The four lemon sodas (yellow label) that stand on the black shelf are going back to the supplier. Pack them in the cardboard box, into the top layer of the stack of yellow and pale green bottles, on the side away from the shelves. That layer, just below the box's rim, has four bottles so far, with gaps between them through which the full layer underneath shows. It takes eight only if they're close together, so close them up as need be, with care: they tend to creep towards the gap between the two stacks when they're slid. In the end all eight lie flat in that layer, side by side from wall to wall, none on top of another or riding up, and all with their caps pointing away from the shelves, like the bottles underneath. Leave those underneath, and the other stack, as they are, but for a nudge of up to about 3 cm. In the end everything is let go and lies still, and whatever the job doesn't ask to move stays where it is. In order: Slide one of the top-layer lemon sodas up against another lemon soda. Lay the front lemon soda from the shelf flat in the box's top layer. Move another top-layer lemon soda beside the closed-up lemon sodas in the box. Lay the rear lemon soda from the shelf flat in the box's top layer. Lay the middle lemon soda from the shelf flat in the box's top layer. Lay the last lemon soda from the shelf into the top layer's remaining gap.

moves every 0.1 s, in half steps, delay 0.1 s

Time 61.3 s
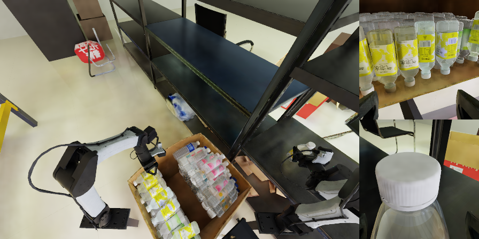C551 R663668334515518597599497485092 L465685310524592471553462424072

R490534502497498508479
R492526501496498506479
R494514502497498503474
R495506504498500501484
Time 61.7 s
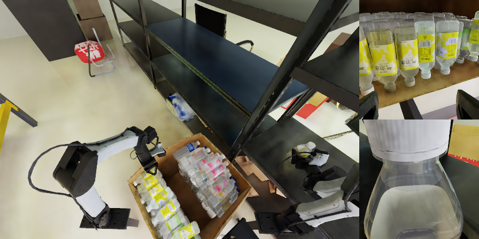C551 R662673333513521597599501486063 L465685310524592471553462424072

R495504504500500500473
R497504503500500500480
R494510502497500503479
R494516502495500504479
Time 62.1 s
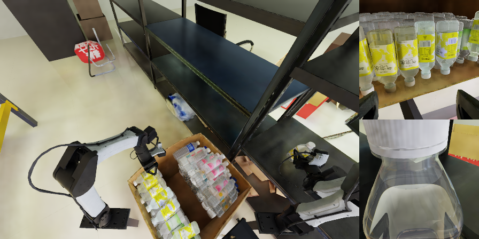C551 R663673333513521597599501486052 L465685310524592471553462424072

R493508503491498506479
R491504504485498506490
R464486506482492492490
R439474509481486480490
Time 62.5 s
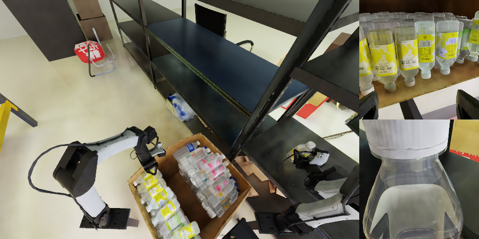C551 R661673333512528595599503487052 L465685310524592471553462424072

R393470513484470465490
R363470512487458458490
R348474507491450452490
R351478504494448448490
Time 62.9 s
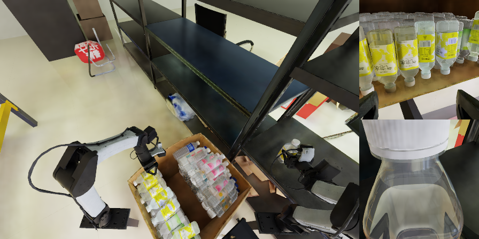C551 R638673334495541591599493508052 L465685310524592471553462424072

R358488495494448448490
R361498487493448449490
R363498482491448452490
R366496478488450453490
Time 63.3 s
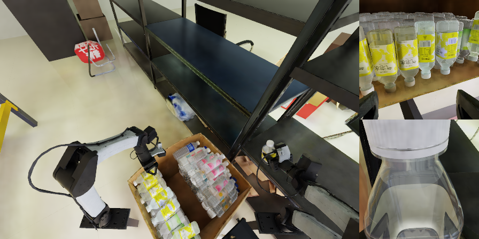C551 R615673332478549584590477537052 L465685310524592471553462424072

R366500467478450457490
R367506458472450457490
R372498454473454459490
R376462474484460461490
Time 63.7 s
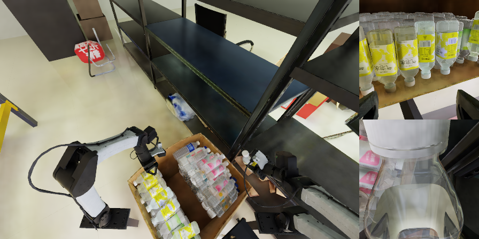C551 R587684316465578552561477576052 L465685310524592471553462424072

R366432489496462467490
R360434485497462471490
R359452470495464472490
R356462463495462472490
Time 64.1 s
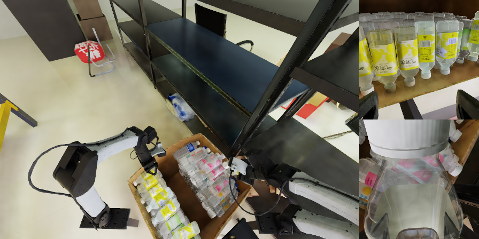C551 R565681306471591528530481593052 L465685310524592471553462424072

R353468456500462472490
R348472449503460475490
R350480442506458476490
R349486435506456478490
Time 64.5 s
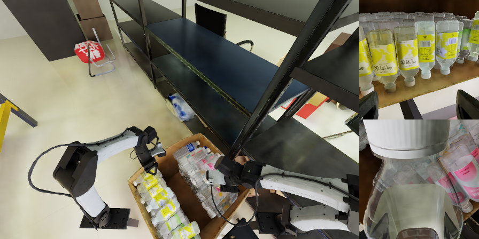C551 R543683292486598513500487599052 L465685310524592471553462424072

R351492428508448482490
R349494425509440486490
R349504418509440490490
R349512414509440494490
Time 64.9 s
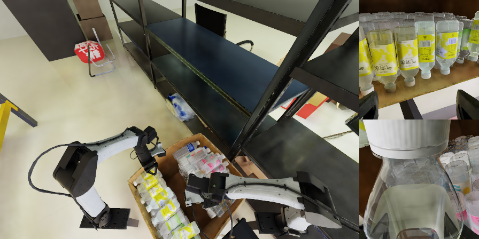C551 R524687278497600508474492596052 L465685310524592471553462424072

R358530415506446500490
R368540417505450502490
R386550431505462507490
R400554443504472511490
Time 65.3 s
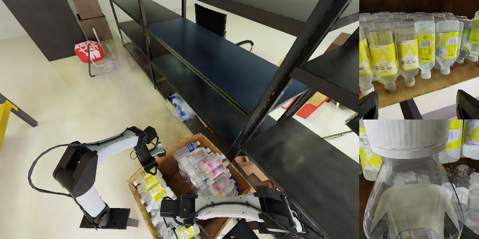C551 R503698261501600507447495585052 L465685310524592471553462424072

R422548462503482512490
R434540475503488512490
R454522486502492510490
R463510489502494510490
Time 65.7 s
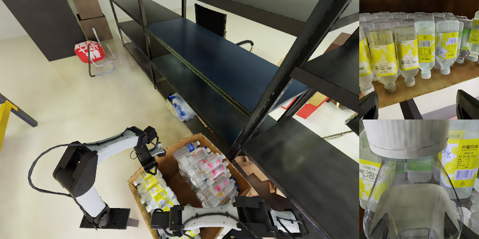C551 R497709257502600507443495582052 L465685310524592471553462424072

R466492490502494510490
R466484490503494512490
R467480492503494512490
R467480492503494512490
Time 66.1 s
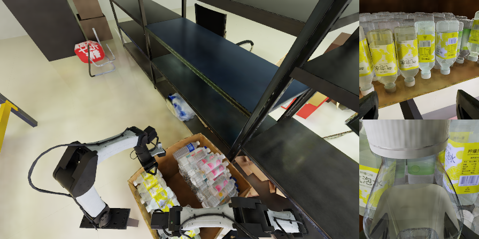C551 R497712256503600506443496582052 L465685310524592471553462424072

R467478492503494512490
R467478492503494512490
R467480492504494511490
R467478492504494511490
R467478492504494511490
R467478492503494512490
R467478494504494511490
R467480494504494511490
R467480494504494511490
R467480494504494511490
R467480494504494511490
R467480494504494511490
R472482494504494509490
R482488499502496506490
R491494504
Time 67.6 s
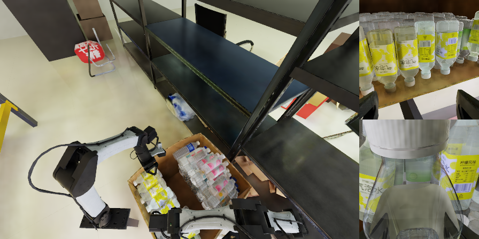C551 R494710255499600506442494581052 L465685310524592471553462424072

R496498506
R496498506
R496498506
R496498506
R498496505
R498496505
R498498505
R498496505
R489514504503500503490
R480532504504500505490
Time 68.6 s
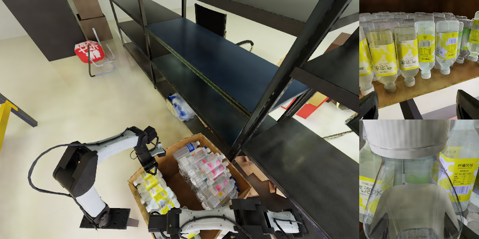C551 R493710255498600507441493581052 L465685310524592471553462424072

R478550504504500505490
R484558502
R489556504
R491550504
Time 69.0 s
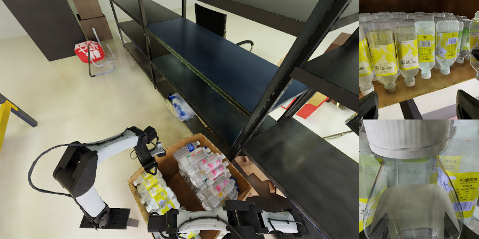C551 R490720255496600507441492581052 L465685310524592471553462424072

R492544507
R494542507
R499536509
R502532510504500499490
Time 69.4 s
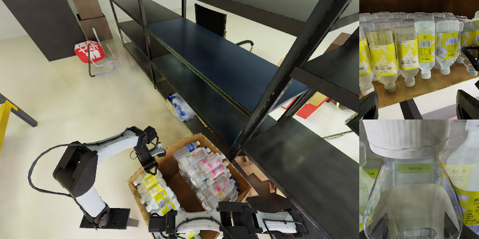C551 R489727255496600507441491581052 L465685310524592471553462424072

R504522509503500497514
R504516509
R499508509
R507516508501500497491
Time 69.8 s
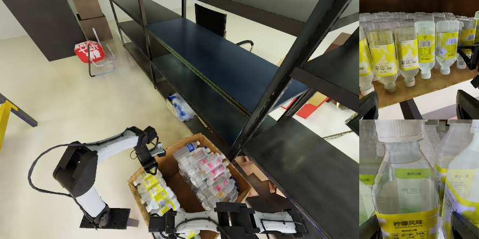C551 R488729255495600508441491580064 L465685310524592471553462424072

R511520506500500496495
R512522508
R514526509
R516530509501500493500
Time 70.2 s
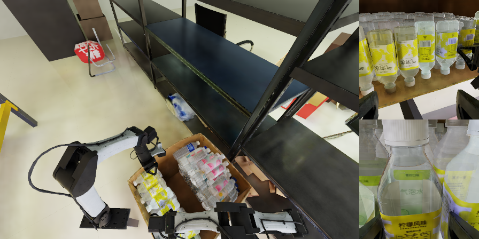C551 R488729255495600508441490580059 L465685310524592471553462424072

R530504505502500488500
R545480504501502482500
R544442497499502486500
R526404490494500496500
R514366486484500509519
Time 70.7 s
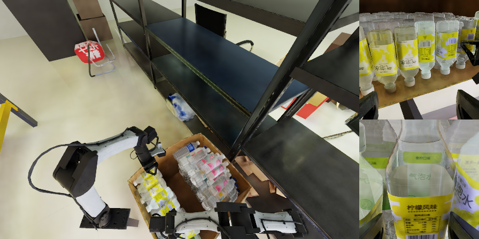C551 R493725256503600509440494580059 L465685310524592471553462424072

R514352481474498517519
R525366488469498519509
R536388492466496518500
R541418505472498511500
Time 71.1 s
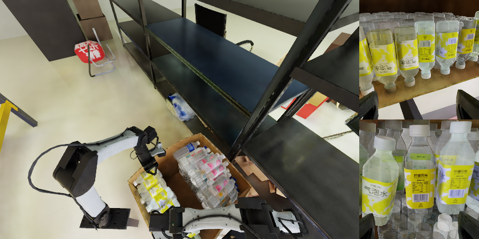C551 R493701253490599498440496580078 L465685310524592471553462424072

R539436506475500508500
R531458503483500505500
R527470502486500503500
R524486501491500499500
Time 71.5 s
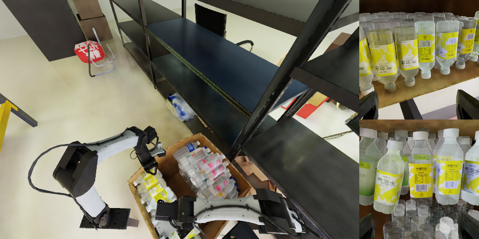C551 R495691255484598490440498580078 L465685310524592471553462424072

R522494502493500499500
R522498500494500496500
R522500502494500496500
R520498503495500498500
R520498503495502498500
R520500503494502496500
R520498503494502496500
R520498503495502498500
R520498503495502498500
R520498503495502498500
R520498503495502498500
R520498503495502498500
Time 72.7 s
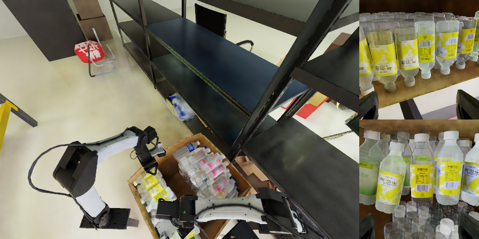C551 R496691254484598489440499580078 L465685310524592471553462424072

R514498503
R509498501
R504500499
R504502499
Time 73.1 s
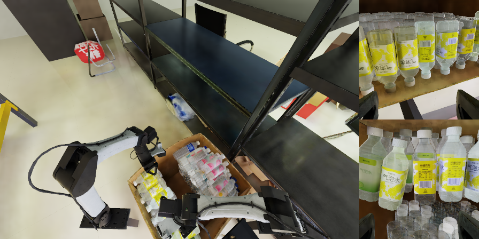C551 R497690255484598487441501580078 L465685310524592471553462424072

hold
hold
hold
hold
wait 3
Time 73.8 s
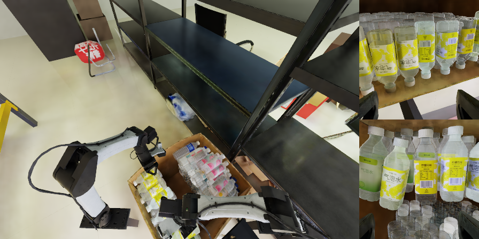C551 R498691255485598487440501580078 L465685310524592471553462424072

hold
hold
hold
hold
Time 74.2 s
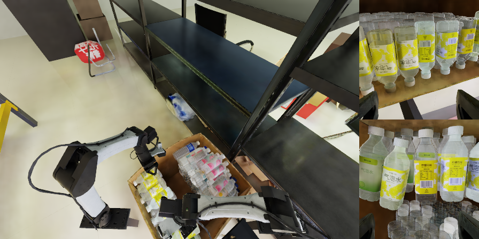C551 R498691255485598487440501580078 L465685310524592471553462424072

hold
hold
hold
hold
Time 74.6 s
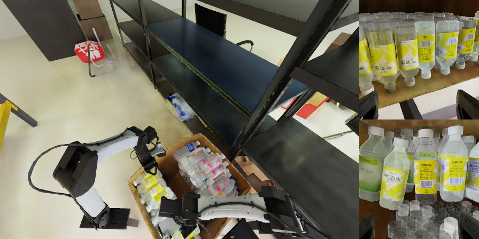C551 R498691255485598487441501580078 L465685310524592471553462424072

done
